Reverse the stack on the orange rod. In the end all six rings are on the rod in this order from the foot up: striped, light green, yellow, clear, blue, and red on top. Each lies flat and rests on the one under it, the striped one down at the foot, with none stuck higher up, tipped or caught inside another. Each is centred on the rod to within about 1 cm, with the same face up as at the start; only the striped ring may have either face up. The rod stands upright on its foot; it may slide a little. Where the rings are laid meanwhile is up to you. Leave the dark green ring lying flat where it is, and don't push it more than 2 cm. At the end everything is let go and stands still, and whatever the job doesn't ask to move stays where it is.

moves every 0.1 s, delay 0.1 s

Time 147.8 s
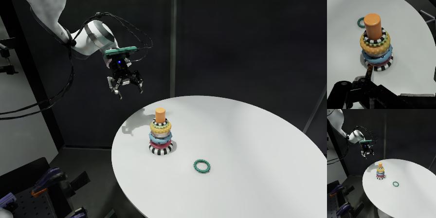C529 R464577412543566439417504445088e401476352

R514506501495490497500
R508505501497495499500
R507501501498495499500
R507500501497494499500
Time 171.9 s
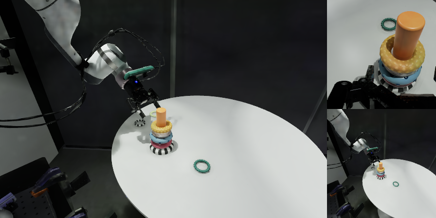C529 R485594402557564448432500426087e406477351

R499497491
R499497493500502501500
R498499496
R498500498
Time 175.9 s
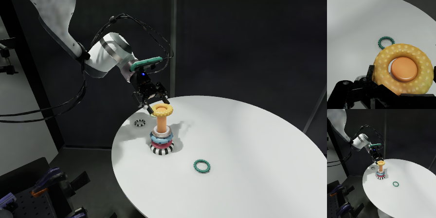C529 R494579392556564447431500428085e405471343

R504472522500496501490
R507492530499493500490
R508504532499492500490
R509511533500490499490
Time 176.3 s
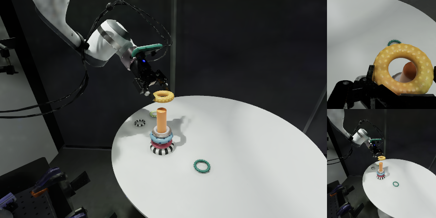C529 R496575403560564453438500421085e404471343

R507504521500494500490
R506505519499494500490
R506510524499492500490
R508517532500490499490
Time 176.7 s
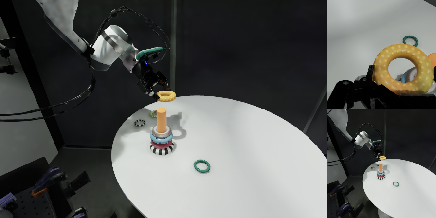C529 R498579414565565460448499415085e406475348

R506511521500494499490
R507509519500494500490
R507512523500492500490
R508521529500490499490
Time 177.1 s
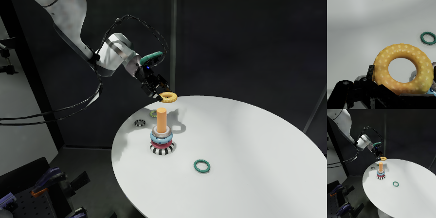C529 R501586423569565468458499409085e409480353

R506514519500493499490
R506510519500494499490
R507511523500492500490
R509521529500490500490
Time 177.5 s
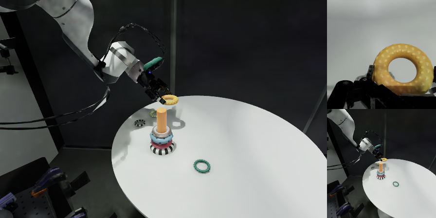C529 R503595434573565477471499404085e412486358

R507515520500493499490
R507510519500494499490
R507512524500492499490
R508521529500490500490
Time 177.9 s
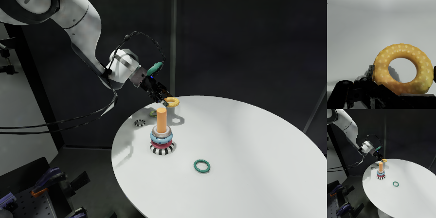C529 R505603444575564486482499402085e414493362

R508515519500493500490
R508509520501494499490
R508511524500492499490
R508521529500490499490
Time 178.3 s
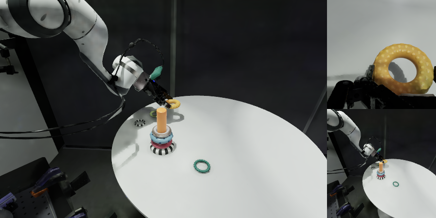C529 R507610453576564495494499400085e417501366

R507515520500493500490
R507510518501494499490
R507511518500494500490
R507518518500493500490
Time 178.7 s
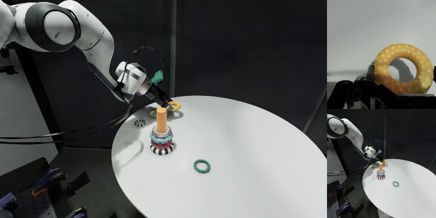C529 R508616459576565502503499400085e419509368

R507514515500494500490
R505503509501497499490
R503502505
R502506503
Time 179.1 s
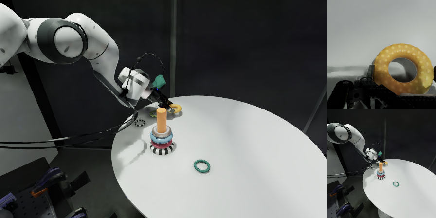C529 R509622463576565506508500400085e420516370

R503507503
R504504502
R503502503
R502503502
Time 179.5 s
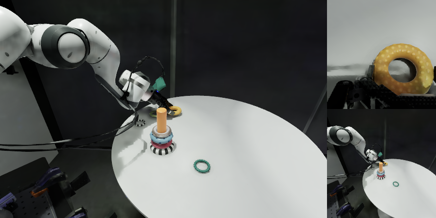C529 R510626464576565506508500400085e421519371

R502504503
R503501502
R503499501
hold
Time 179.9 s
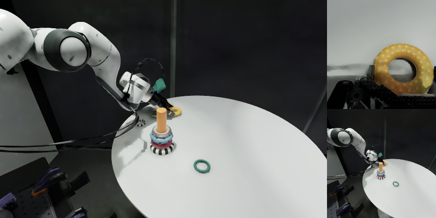C529 R510627465576564506508500400085e421521371

R502500500500500500514
hold
hold
hold
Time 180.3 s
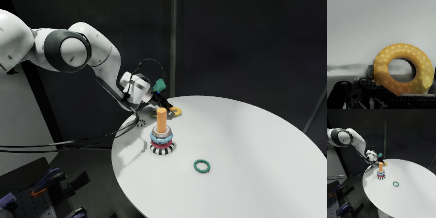C529 R510628464576564506508500400088e421521371

R500497501
hold
hold
hold
hold
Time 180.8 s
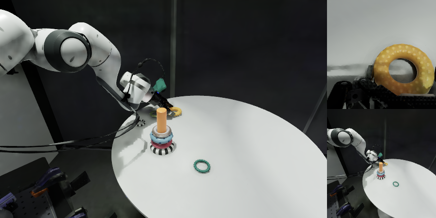C529 R510627465576564506508500400088e421521371

hold
hold
R496486499
R491471497
R486464482500506500500
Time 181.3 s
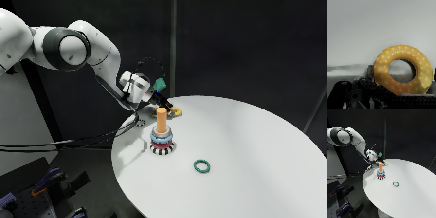C529 R508619463576564506507500400088e419514370

R482470467499513500500
R482483462499514500500
R486488466500513499500
R490491466500512500500
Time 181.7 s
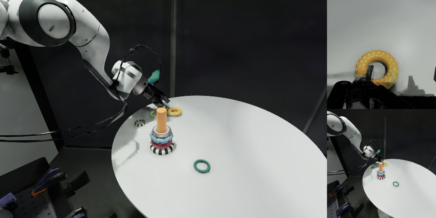C529 R503612451576564492490500400088e415501367

R490492466499512500500
R488489467500512500500
R488490468500512499500
R488492468500512500500
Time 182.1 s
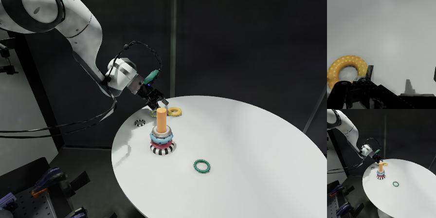C529 R498608435573564477471500404088e412493363

R489492467500512500500
R489492469500512500500
R489491468500512499500
R488491467500512500500
